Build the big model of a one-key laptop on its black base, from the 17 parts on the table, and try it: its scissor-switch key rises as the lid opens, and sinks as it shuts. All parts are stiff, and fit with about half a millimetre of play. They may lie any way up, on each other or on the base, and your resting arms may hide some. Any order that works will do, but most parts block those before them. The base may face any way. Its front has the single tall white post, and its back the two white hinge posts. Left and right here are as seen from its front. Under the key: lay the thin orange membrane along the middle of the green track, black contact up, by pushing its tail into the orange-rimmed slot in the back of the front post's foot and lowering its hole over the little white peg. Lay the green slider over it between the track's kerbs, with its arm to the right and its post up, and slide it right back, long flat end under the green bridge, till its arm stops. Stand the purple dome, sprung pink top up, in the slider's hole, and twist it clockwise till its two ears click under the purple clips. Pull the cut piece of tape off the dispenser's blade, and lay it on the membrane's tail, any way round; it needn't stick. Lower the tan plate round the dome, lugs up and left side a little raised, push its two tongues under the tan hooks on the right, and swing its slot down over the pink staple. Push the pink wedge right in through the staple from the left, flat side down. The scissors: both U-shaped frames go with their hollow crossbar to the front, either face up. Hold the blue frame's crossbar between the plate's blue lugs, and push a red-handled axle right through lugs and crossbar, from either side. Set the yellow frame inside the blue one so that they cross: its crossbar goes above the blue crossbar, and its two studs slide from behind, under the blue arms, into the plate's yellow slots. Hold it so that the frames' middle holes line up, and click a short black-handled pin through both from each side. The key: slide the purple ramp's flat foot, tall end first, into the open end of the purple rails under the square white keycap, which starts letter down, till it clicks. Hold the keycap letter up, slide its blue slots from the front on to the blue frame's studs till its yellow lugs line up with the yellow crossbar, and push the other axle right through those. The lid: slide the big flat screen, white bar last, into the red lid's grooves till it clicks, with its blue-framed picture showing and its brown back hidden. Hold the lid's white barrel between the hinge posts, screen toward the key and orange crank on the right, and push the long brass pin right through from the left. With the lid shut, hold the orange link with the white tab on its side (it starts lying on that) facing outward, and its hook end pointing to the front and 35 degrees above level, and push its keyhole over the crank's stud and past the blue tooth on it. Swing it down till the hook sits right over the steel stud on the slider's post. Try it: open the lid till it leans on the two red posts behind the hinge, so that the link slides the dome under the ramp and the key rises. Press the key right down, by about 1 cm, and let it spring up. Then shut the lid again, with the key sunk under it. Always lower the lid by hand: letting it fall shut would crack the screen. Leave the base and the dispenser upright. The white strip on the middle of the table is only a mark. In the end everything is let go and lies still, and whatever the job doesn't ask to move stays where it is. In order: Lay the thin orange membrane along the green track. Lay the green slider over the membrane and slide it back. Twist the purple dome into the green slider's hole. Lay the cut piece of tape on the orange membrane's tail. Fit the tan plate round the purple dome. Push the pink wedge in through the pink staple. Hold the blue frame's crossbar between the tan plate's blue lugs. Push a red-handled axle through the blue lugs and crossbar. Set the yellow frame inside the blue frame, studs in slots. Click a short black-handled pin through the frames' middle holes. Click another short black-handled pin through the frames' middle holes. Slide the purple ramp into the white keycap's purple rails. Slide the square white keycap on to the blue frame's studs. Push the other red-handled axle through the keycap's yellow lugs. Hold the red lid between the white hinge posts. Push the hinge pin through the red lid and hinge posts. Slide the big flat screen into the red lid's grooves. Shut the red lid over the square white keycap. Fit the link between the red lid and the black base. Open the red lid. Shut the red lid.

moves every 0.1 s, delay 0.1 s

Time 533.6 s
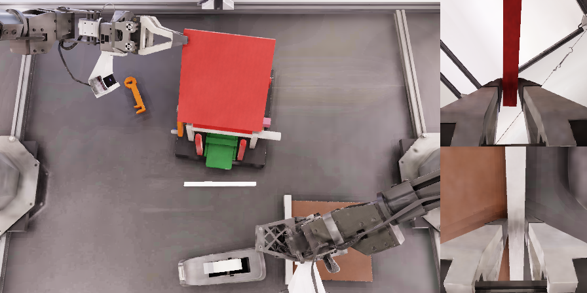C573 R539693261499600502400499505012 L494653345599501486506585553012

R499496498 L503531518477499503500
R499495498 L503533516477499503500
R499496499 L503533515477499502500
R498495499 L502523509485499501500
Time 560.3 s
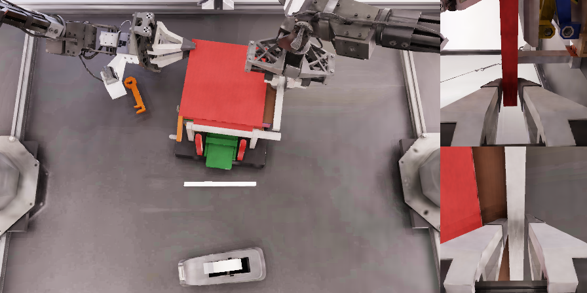C573 R536674330492600498598508484016 L495675353599500487500600500012

R502498498504501517516
R503498500504500519500
R503499502504500520500
R504500504504501520500
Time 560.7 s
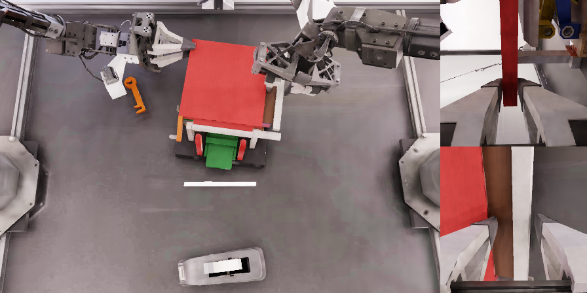C573 R535673329469595502594531486032 L495675353599500487500600500012

R501500504503501516500
R499501504501501511500
R495502503501501505500
R491502503
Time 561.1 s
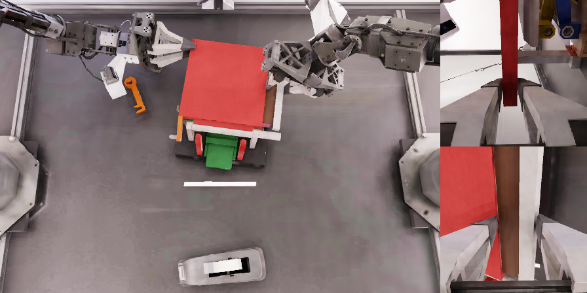C573 R534672329455589505588545486032 L495675353599500487500600500012

R490502503
R489502502
R488500503
R489500503
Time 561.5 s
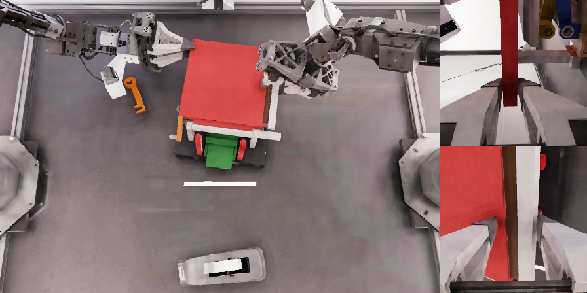C573 R531673329455589505588545485032 L495675353599500487500600500012

R490500503
R490499504
R490499504
R490499504
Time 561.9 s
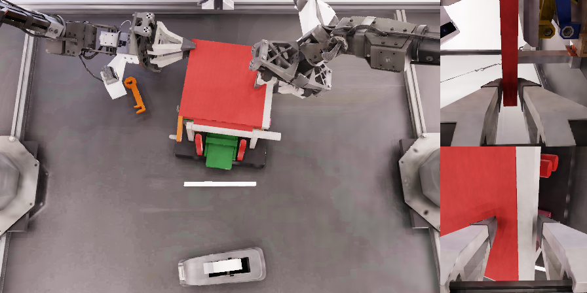C573 R529673330456589505588545485033 L495675353599500487500600500012

R491499504
R491498504
R494499504
R496498505
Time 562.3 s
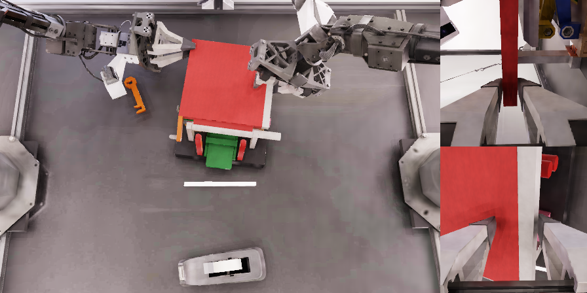C573 R529673330456590504589544486034 L495675353599500487500600500012

R495499504
R495499504
R495499504
R496499505
R495498504
R495499504
R495499504
R495499504
R495499504
R495499504
R495499504
R495499504
R495499505
R495499504
R495499504
R500499505501501502505 L500500500500501500518
R505498507501501503505 L499500500500501500518
R508498505 L499500499500501500514
R513498503 L499496501
R512496503 L490495502
